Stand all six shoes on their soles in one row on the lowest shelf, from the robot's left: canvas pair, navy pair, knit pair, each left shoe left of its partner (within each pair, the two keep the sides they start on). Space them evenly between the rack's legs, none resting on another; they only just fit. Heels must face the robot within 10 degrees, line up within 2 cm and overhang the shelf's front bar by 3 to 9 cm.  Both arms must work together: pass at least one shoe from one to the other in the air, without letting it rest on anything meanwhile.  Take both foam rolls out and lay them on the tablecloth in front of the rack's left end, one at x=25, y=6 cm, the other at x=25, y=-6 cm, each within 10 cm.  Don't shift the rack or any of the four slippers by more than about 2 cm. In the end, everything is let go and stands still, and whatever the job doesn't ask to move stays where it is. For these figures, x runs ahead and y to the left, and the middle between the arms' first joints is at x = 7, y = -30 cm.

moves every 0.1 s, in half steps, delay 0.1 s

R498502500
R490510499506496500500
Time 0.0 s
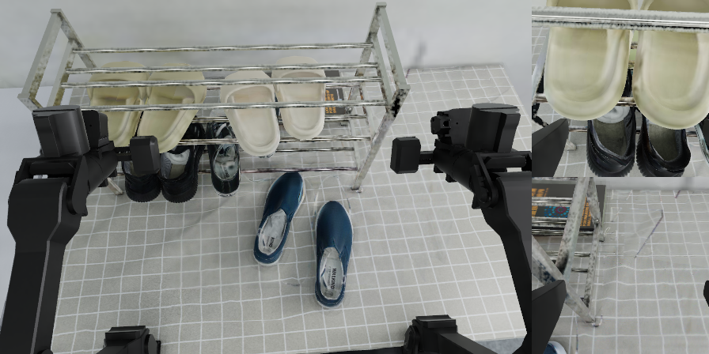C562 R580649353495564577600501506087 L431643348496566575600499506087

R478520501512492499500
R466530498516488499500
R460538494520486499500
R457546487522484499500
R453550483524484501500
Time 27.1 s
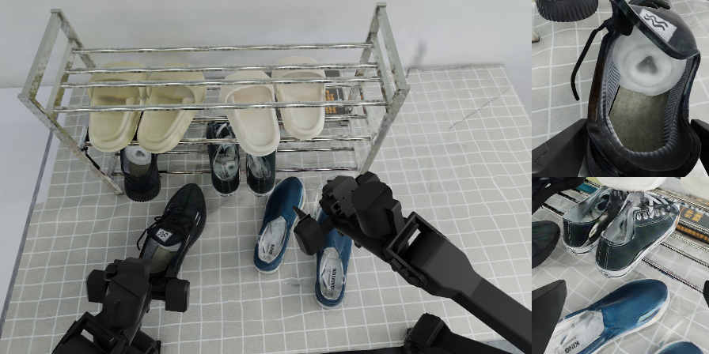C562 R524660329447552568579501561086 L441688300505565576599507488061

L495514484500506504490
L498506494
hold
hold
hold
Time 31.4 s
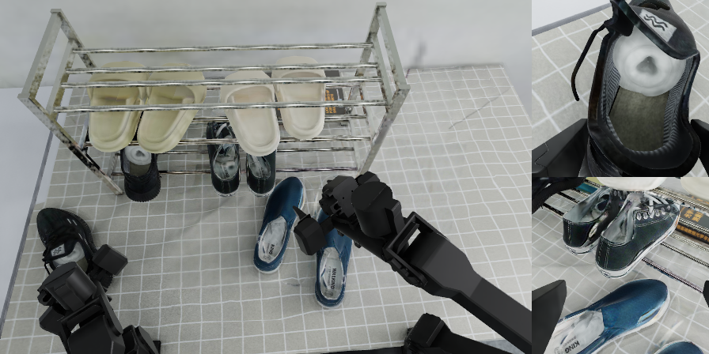C562 R524660329447552568579501561086 L398700300442563552558487580061

hold
hold
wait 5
L498502500
L498506502
L500508502
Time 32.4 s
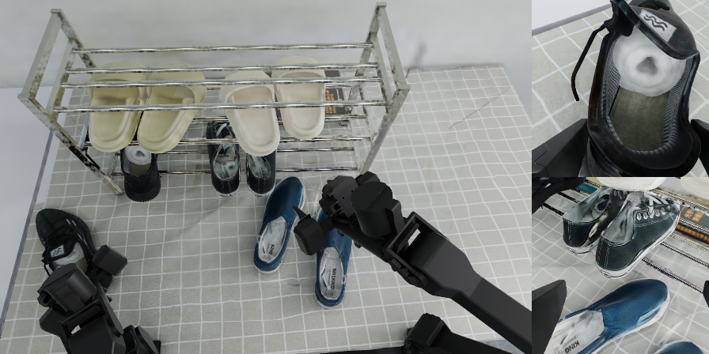C562 R524660329447552568579501561086 L397701300443563552558487580061

L502508502
L500510500
L500508500
L500508498
L502508500
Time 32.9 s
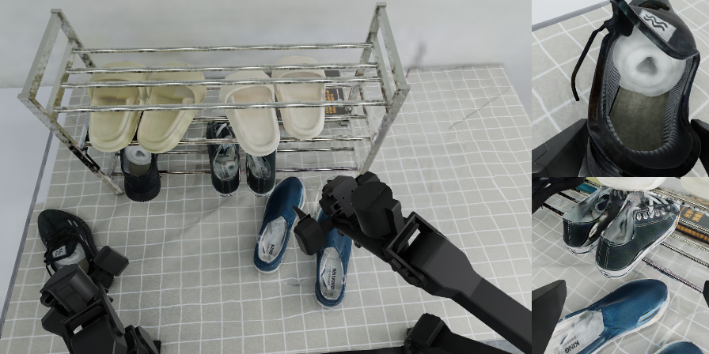C562 R524660329447552568579501561086 L398702300443563552559487580061

L502508500
L500510500
L500510500
L500510498
L500500500500500500490
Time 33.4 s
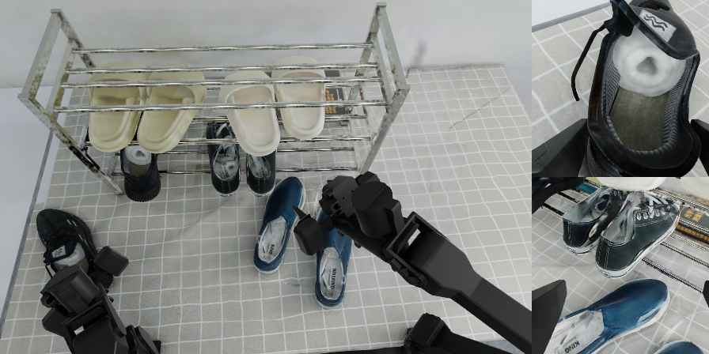C562 R524660329447552568579501561086 L397703300442561553559486580061

hold
hold
hold
L500504500500500498526
L500502500500500500526
L500502500500500500524
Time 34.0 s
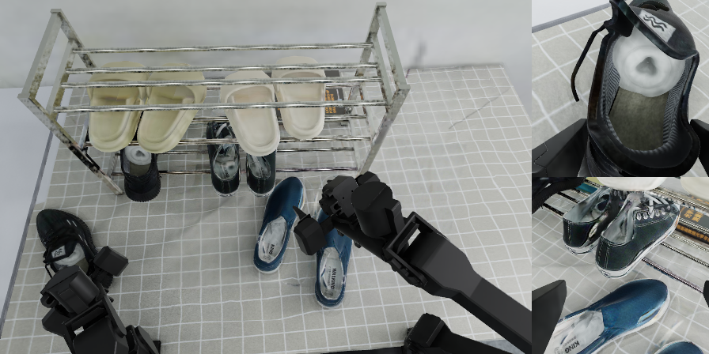C562 R524660329447552568579501561086 L397702300442561554559486580082

L502504500
L498488504488508495500
L493472510476518493500
L489462511472522492500
L491464511473522490500
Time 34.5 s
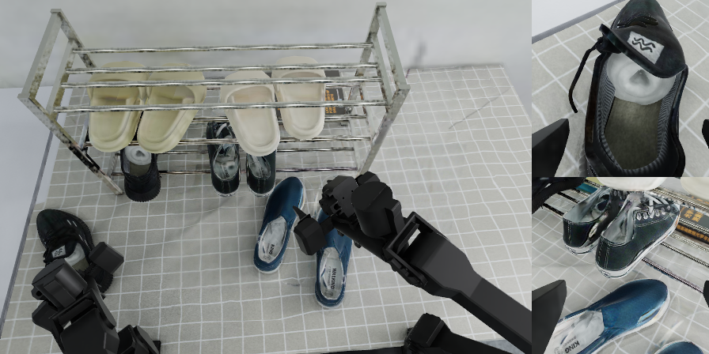C562 R524660329447552568579501561086 L396697302449569551566493575086

L491464511473522490500
L493464514473522490500
L496480508482514495500
L500494502494506498500
hold
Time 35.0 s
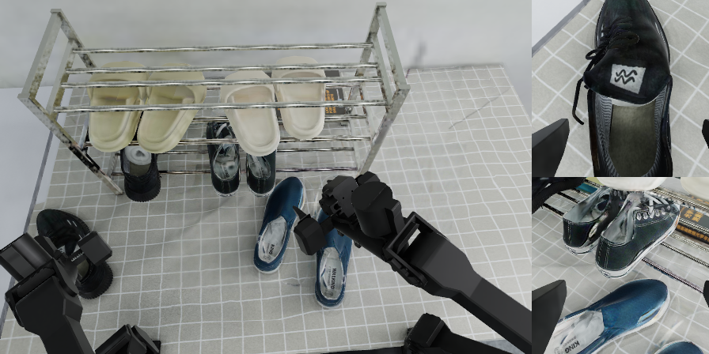C562 R524660329447552568579501561086 L394691304460580544575501566086

L502504498
hold
hold
L500502500500500500460
L502500502500500500460
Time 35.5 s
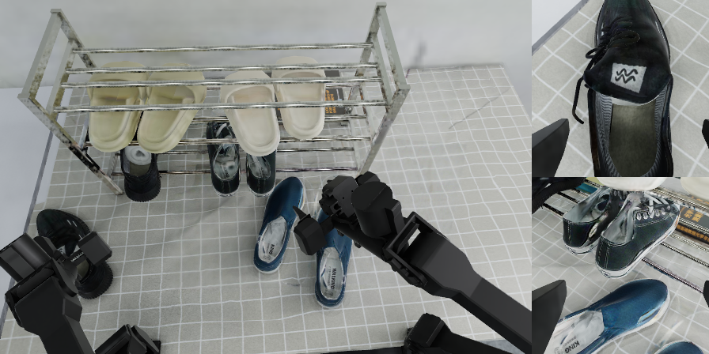C562 R524660329447552568579501561086 L394691304460581544575501566070

L500504502500500500460
L498508502500500500474
L496510504500498498495
L496510504
L498508502
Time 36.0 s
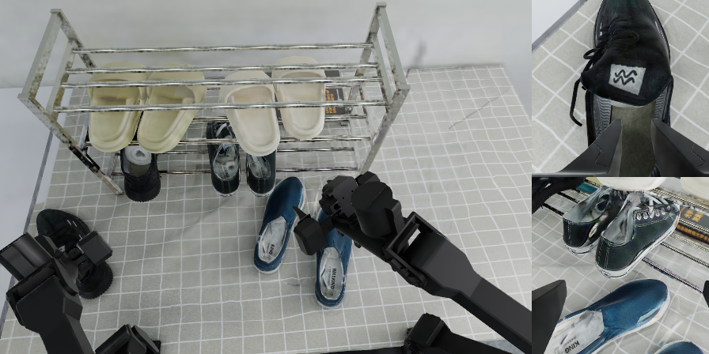C562 R524660329447552568579501561086 L393692305460581544575500567022

L498506502
L498508502
L498510504
L496510504
L498508502
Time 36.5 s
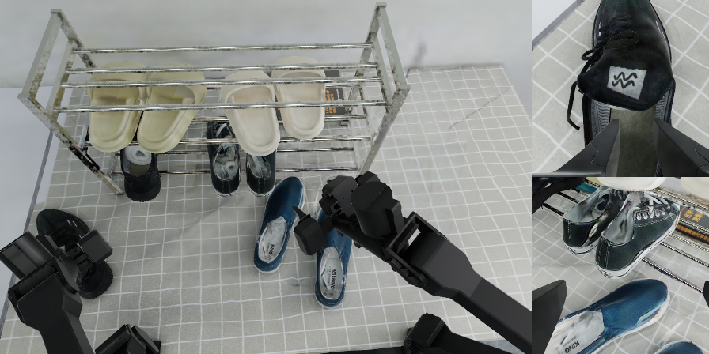C562 R524660329447552568579501561086 L393694306460581544575500566022

L498508502
L498510502
L496510504
L496508504
L498508502
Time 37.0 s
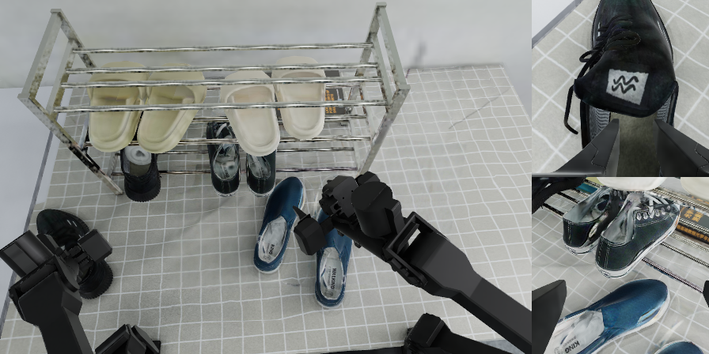C562 R524660329447552568579501561086 L392695307460581544575500566022

L498508502
L498510502
L498510504498500498500
L498510504
L498506504
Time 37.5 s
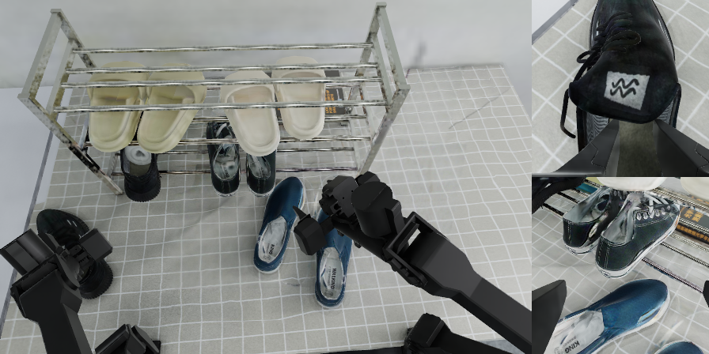C562 R524660329447552568579501561086 L391697308461581543575500566022

L498506504
L496508502
L498508502
L498508504
L498508502
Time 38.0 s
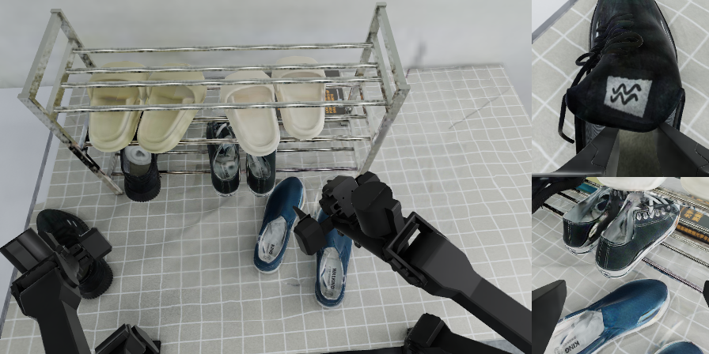C562 R524660329447552568579501561086 L391698309461581544575500566022

L496508502
L498510502
L498510504
L498510504
L498508502
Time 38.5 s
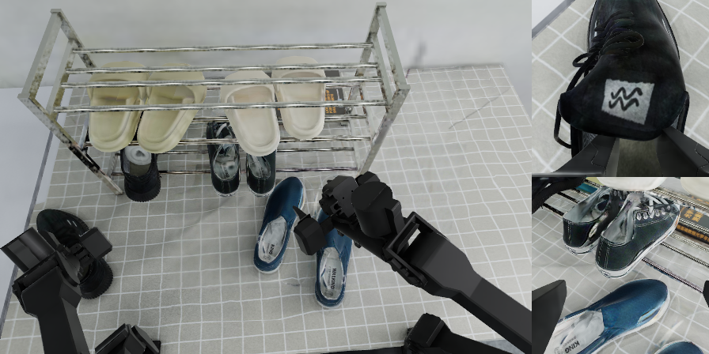C562 R524660329447552568579501561086 L390700310461581544575500567022

L498506504
L498508502
L498510502
L498512502
L498508502
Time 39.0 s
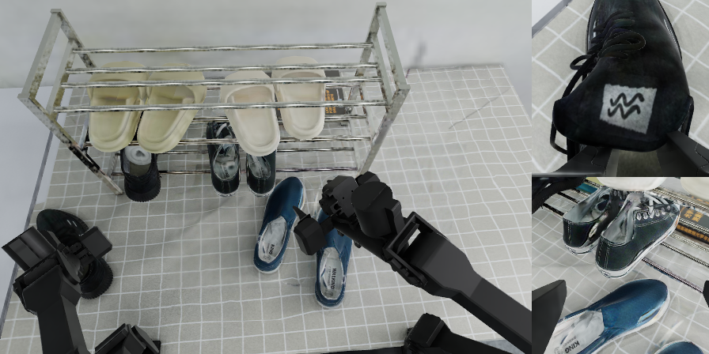C562 R524660329447552568579501561086 L389702310461581544575500566022

L498508502
L496508502
L496508504
L496510502
L498508502
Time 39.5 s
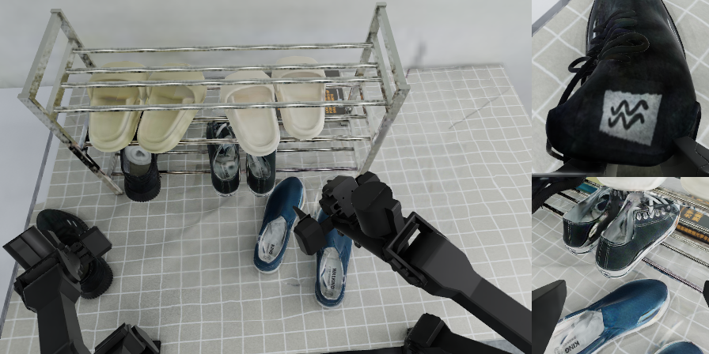C562 R524660329447552568579501561086 L388703311461581544575500567022

L498508502
L498508504
L498508504
L498510504
L498508502
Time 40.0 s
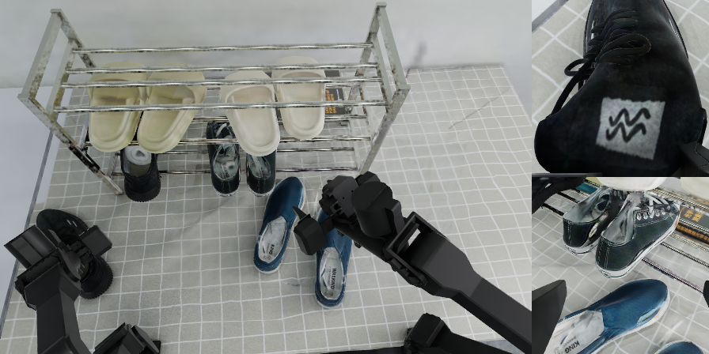C562 R524660329447552568579501561086 L387705312461581543575500567022

L498508502
L498508502
L498508504
L498510502
L498508502
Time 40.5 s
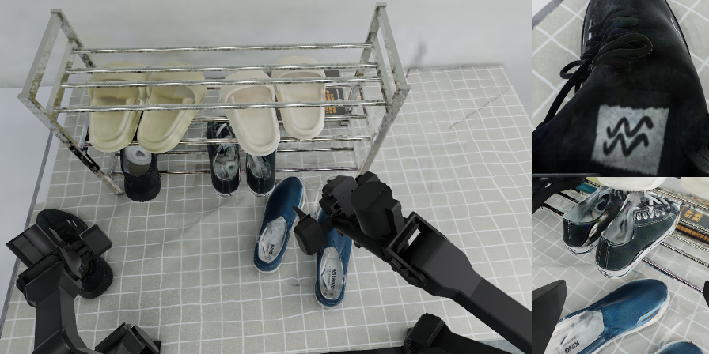C562 R524660329447552568579501561086 L387706313461581543575500566022

L500506500
hold
hold
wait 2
L500502498500500498479
L500502500500500498479
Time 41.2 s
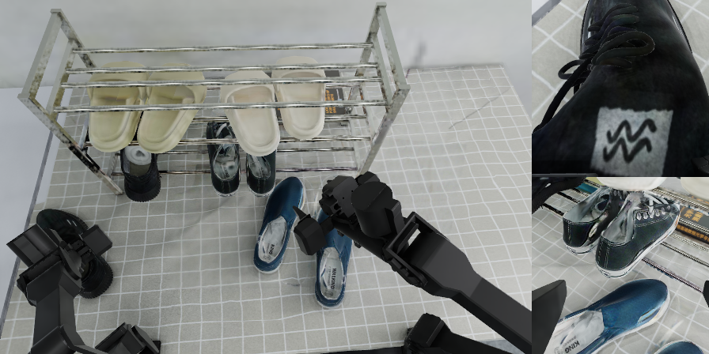C562 R524660329448552568579501561086 L386707313461581543575500567008

L500500500500500500493
hold
L513480485494500496500
L526458471490500491500
L530444466489500489500
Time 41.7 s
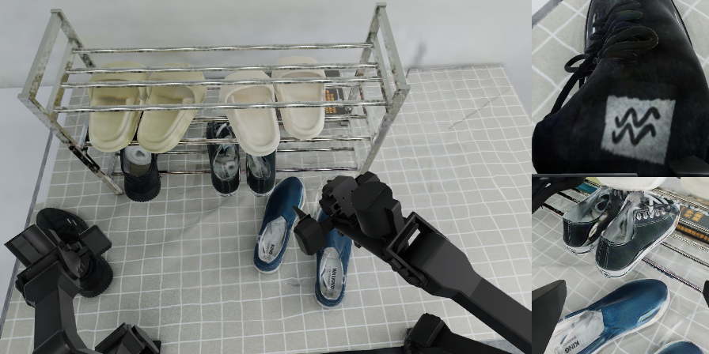C562 R524660329448552568579501561086 L389703310464584540574500567000

L530446466490500491500
L522432475492500494500
L513420485
L507412490
L509414489498500498500
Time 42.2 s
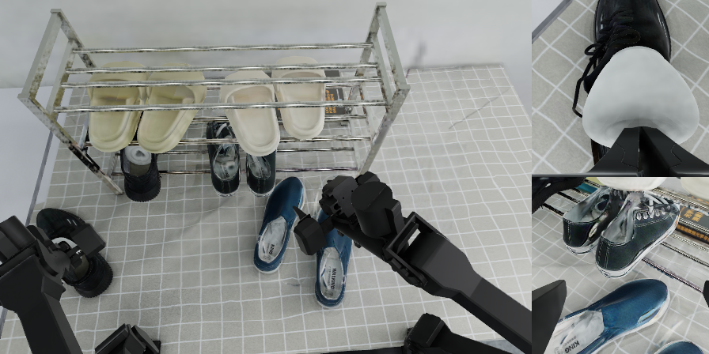C562 R524660329448552568579501561086 L393685305468588536574500567000

L506448494
L502484498
hold
hold
hold
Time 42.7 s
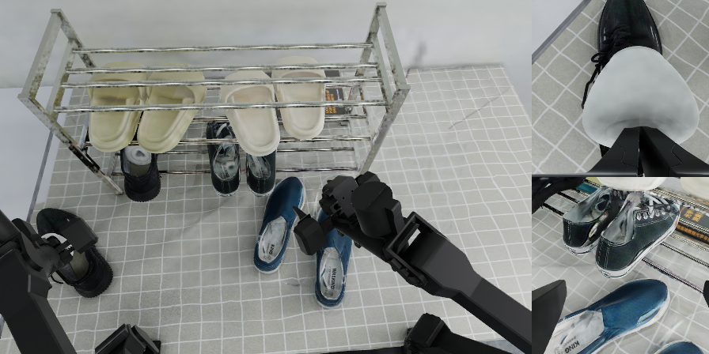C562 R524660329448552568579501561086 L394679304468588535574500567000

hold
L506502502500502500500
L523510509500510502500
L545518517502522502500
L565526522504530502500
L583536523504538502500
L597544520504546502500
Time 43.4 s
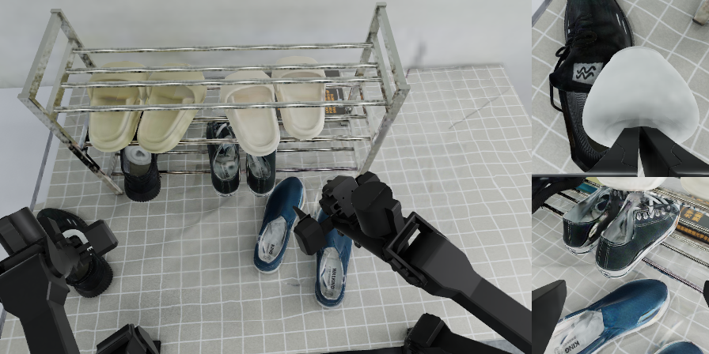C562 R524660329448552568579501561086 L406684309475587543586500550000

L605550512504550502500
L608554502506552502500
L607558494506554502500
L599560486506552502500
L593560480506552500500
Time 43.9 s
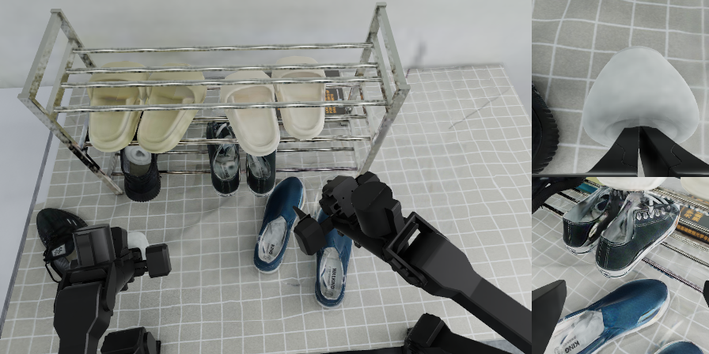C562 R524660329448552568579501561086 L432698308496585553600500507000

L584556475506548498500
L570552472504542500500
L556542475504534500500
L541532480504526500500
L523518489502516498500
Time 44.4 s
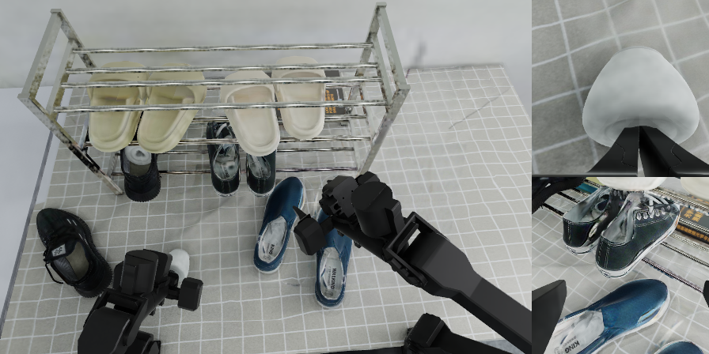C562 R524660329448552568579501561086 L448710302515583554596501473000

L508508496500506498500
hold
hold
hold
hold
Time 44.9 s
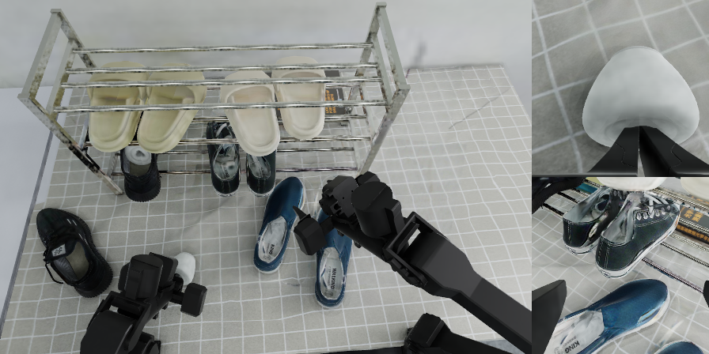C562 R524660329447552568579501561086 L449711302517582554595500470000

L500500500500500500540
L500500500500500502540
L493460482498500502540
L488420463496500502540
L492440471496500500537
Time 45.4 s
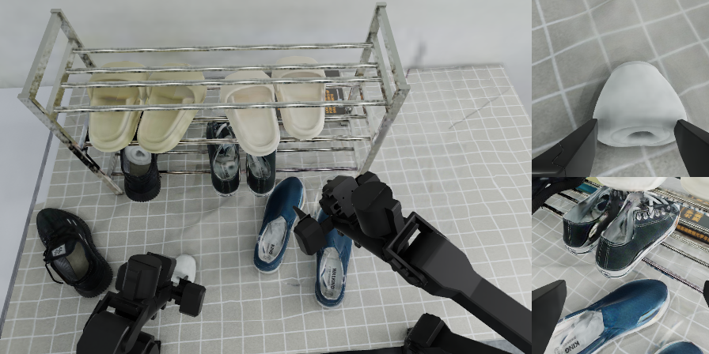C562 R524660329447552568579501561086 L448704298516583553596501471061

L498478492500500500525
hold
hold
hold
hold
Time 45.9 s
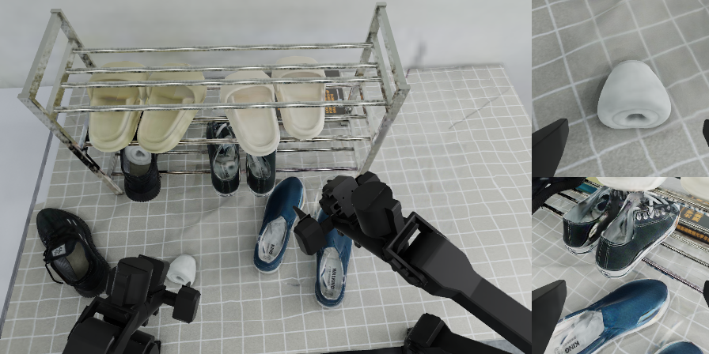C562 R524660329447552568579501561086 L448700298517582554595500470087

hold
L498498500
L492492504496494502500
L484482507492488502500
L473472510488482503500
L465468514484476505500
L461462518480472505500
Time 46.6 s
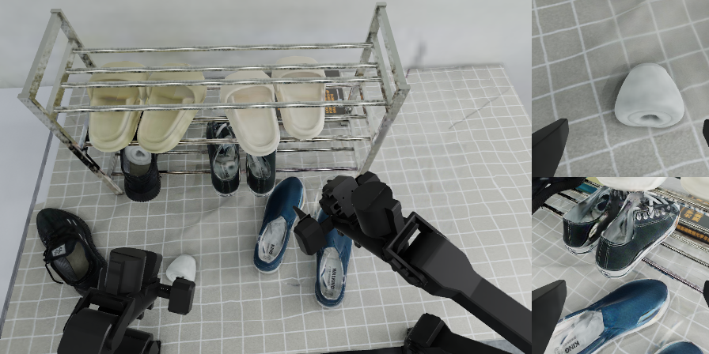C562 R524660329447552568579501561086 L443696299508587549598500482087

L453460523476466503500
L444458527474464500500
L436460530472462498500
L430466532472460498500
L422470533470458496500
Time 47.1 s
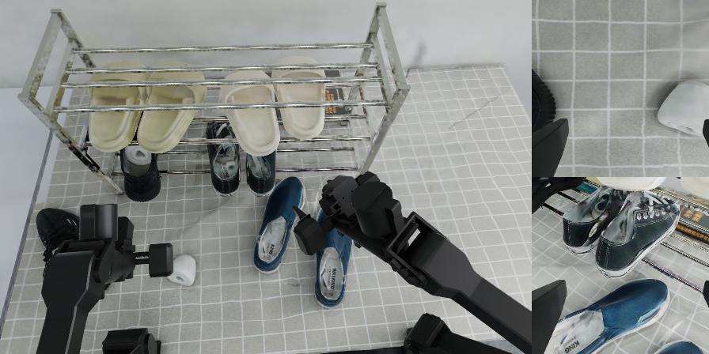C562 R524660329448552568579501561086 L429686306495596526599501514087

L416478531470460492500
L408486527473460490500
L405494520475460490500
L405500514475462488500
L407506506479466487500
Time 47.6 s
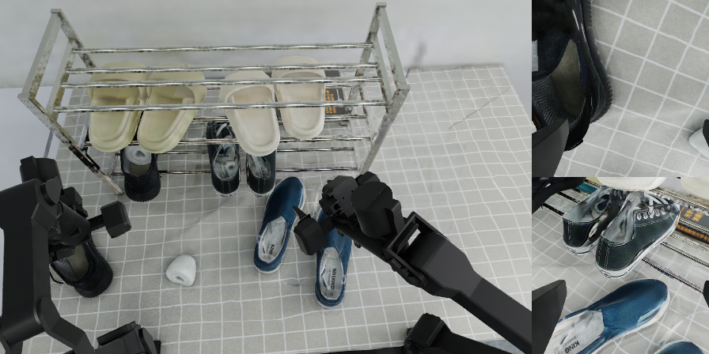C562 R524660329448552568579501561086 L406683313499600500588501547087

L414510501483470487500
L426512496485474489500
L440514492487478491500
L454512491490484493500
L472506494496490496500
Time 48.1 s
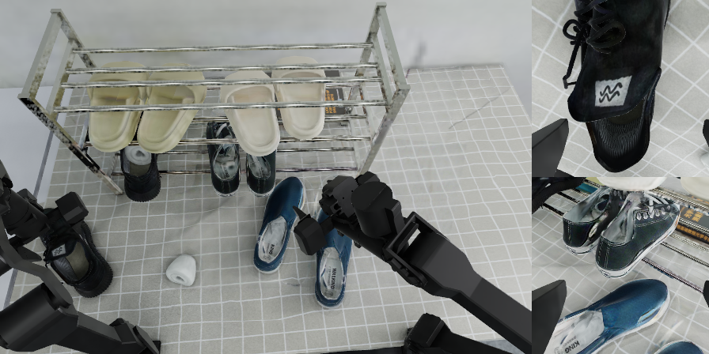C562 R524660329448552568579501561086 L389687312509599488576501565087

L490502497
hold
hold
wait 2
L500520500
L504566496
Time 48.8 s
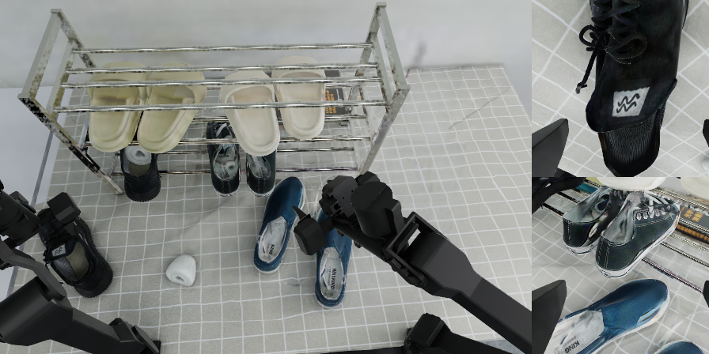C562 R524660329448552568579501561086 L388688311510599487575501566087

L511604491500500502500
L513588491
L506542494
L502508498
hold
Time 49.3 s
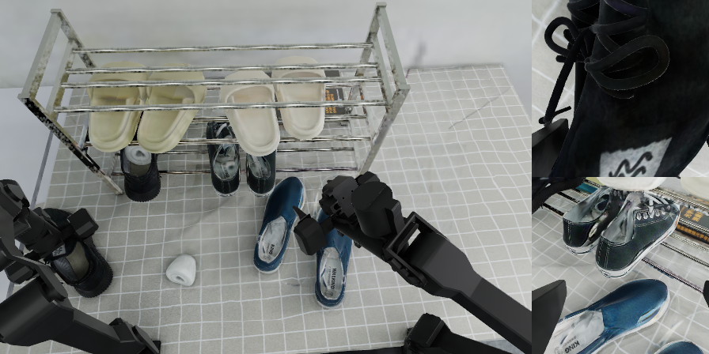C562 R524660329448552568579501561086 L390704310509599488575501566087

hold
hold
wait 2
L498500500500500502460
L500502500500500500460
L500502500500500500460
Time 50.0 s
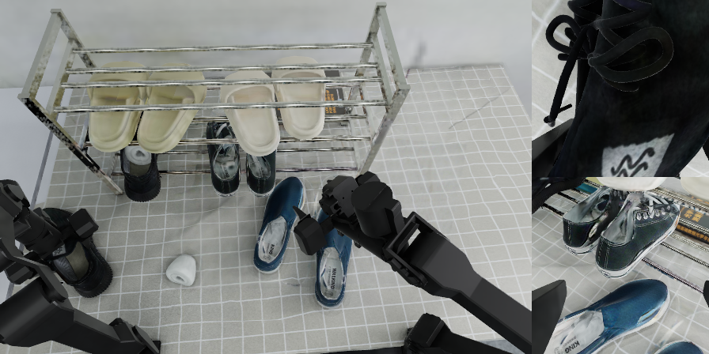C562 R524660329447552568579501561086 L390703309509599488575502566072

L500500500500500500460
L500484500500500500460
L498468500500500500460
L506450494502488500490
L513438489504476502490
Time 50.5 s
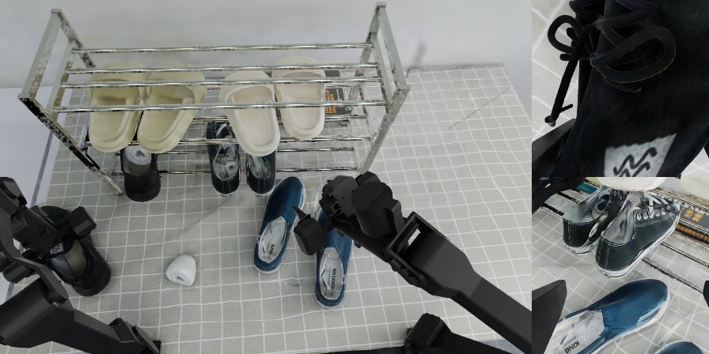C562 R524660329447552568579501561086 L390698309509599488574502568072

L513432485506470502490
L513432485506468502490
L515432485506470502490
L515434485506470502490
L507460490504482502490
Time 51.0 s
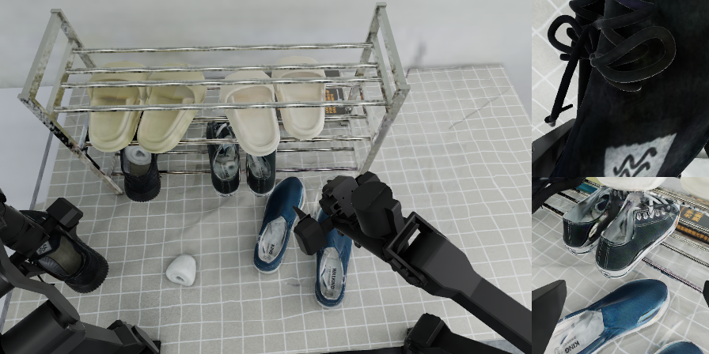C562 R524660329448552568579501561086 L394682305509599494553500585072

L502486498502494502490
hold
hold
hold
hold
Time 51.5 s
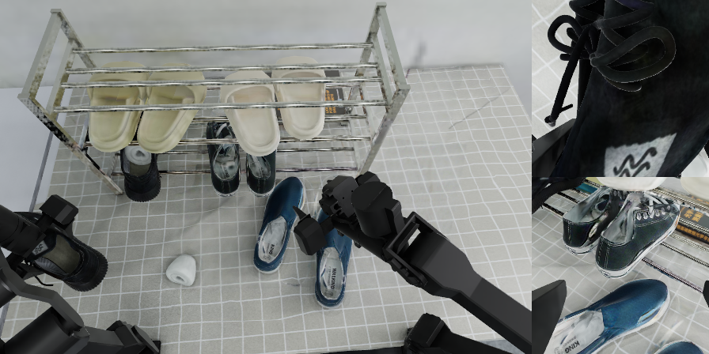C562 R524660329448552568579501561086 L394680305509600496550499586072

L502498502
L513500509500498500490
L531502520502496498490
L548500529506494498490
L562500532506492498490
L576498533506492496490
L588498533508490494490
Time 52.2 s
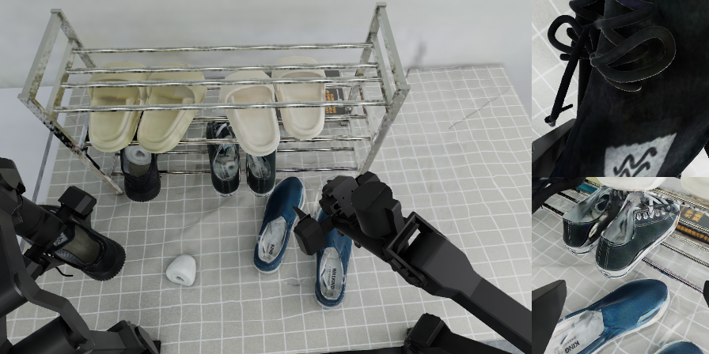C562 R524660329448552568579501561086 L407680311509600499546496589072

L597500528508490492490
L603500520507490490490
L606502510505490488490
L606502500505490486490
L605502492503490486490
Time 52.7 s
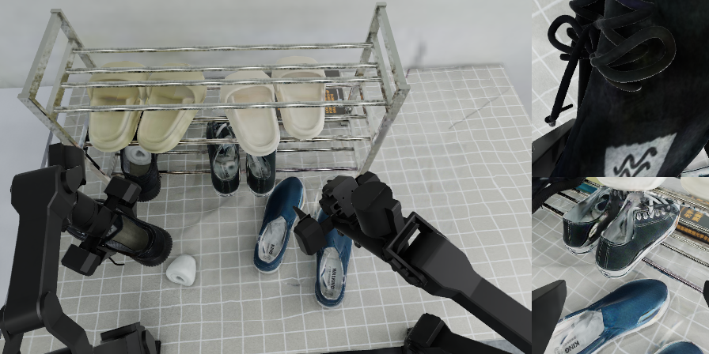C562 R524660329448552568579501561086 L432680315516598506537488592072

L597502486501492486490
L590502477497492486490
L578502475497492488490
L568502474497494490490
L554502475497496490490
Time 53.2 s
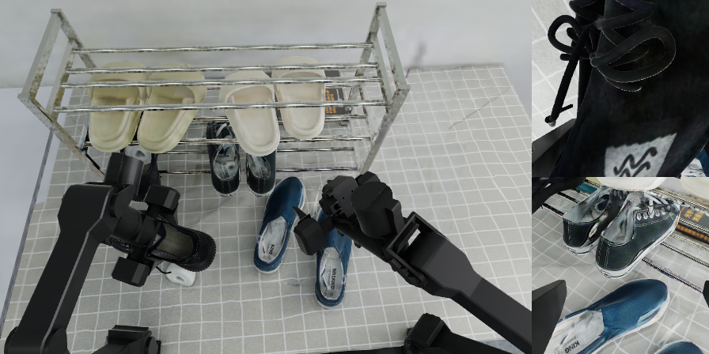C562 R524660329448552568579501561086 L453680310525597506529486595072

L537502480496498492490
L521502487
L508500494
hold
hold
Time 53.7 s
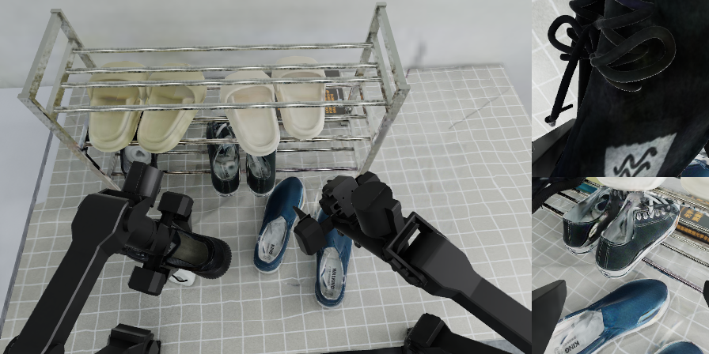C562 R524660329448552568579501561086 L459680307529596505528487595072

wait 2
R480500493502490496500
R428508470505466484500
R366516432510436473500
R330526396512418467500
R329532372516414469500
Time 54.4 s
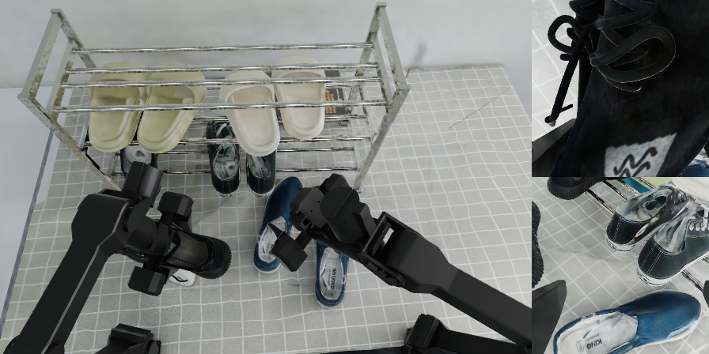C562 R502663318434558548551487585086 L459680307529596505527487595072

R359532373516424475500
R411524407511448485500
R464510460506478494500
R492504492
hold
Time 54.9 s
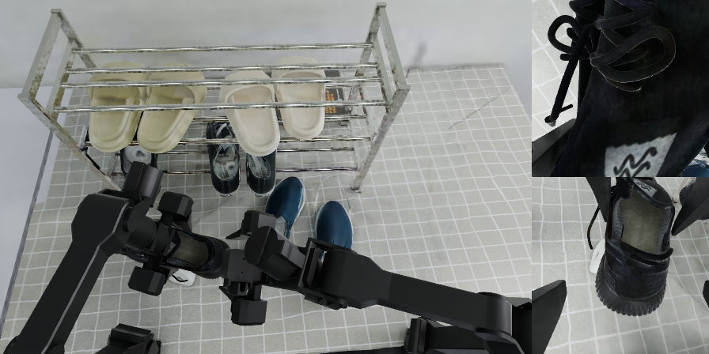C562 R482668299427564526513476596086 L459680307529596505527487595072

hold
hold
R484510507
R451540521500498498500
R426564532500496498500
R438558528
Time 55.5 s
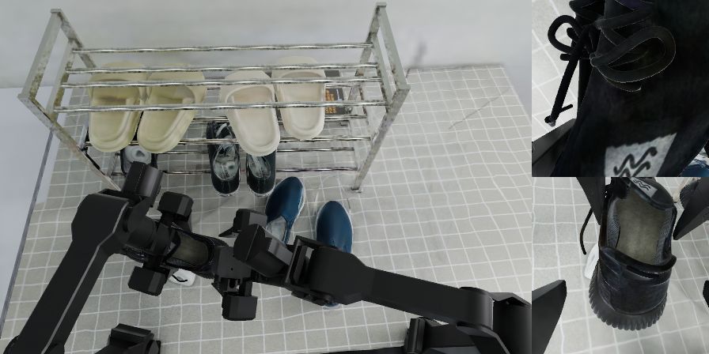C562 R474675303428564526512475596086 L459680307529596505527487595072

R469530512
R492506502
hold
hold
hold
